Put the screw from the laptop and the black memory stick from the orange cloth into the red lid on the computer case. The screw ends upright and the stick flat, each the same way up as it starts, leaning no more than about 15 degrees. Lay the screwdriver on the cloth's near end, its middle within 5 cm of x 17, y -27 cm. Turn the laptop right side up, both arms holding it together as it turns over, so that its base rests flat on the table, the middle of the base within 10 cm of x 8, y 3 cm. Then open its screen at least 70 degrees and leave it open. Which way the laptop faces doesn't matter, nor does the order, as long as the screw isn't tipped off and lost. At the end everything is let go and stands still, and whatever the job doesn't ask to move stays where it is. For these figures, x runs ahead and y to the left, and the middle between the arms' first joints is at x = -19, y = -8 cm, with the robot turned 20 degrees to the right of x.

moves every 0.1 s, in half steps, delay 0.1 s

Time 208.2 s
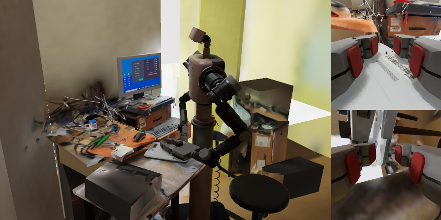C520 R535721692500546411500589546046e575663828 L501713689435506576576499565038e607662611

hold
hold
hold
hold
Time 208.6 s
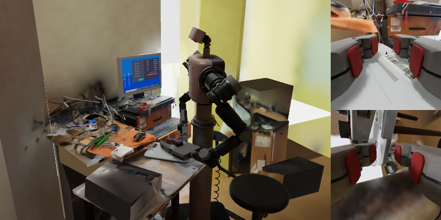C520 R535721692500546411500589546044e575663828 L501713689435506576576499565039e607662611

hold
hold
hold
hold
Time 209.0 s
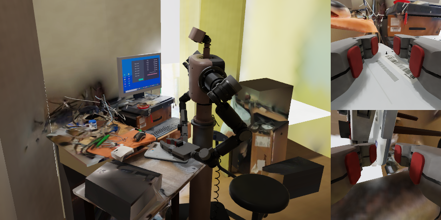C520 R535721692500546411500589546045e575663828 L501713689435506576576499565039e607662611

hold
hold
hold
hold
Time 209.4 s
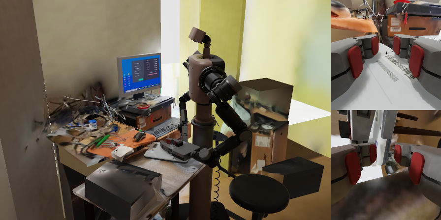C520 R535721692500546411500589546043e575663828 L501713689435506576576499565037e607662611

hold
hold
hold
hold
